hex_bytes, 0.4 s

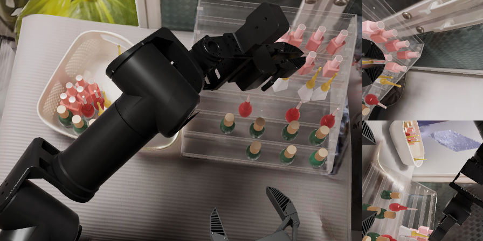R 98 879 178, -36 23 90, 93 0 37, 94. L 204 827 409, 78 55 30, 36 0 -93, 6. Camera 1026, 0 94 33, 100 0 0

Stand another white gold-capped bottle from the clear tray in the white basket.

800800800800800800009A637625208207F57E6FFF
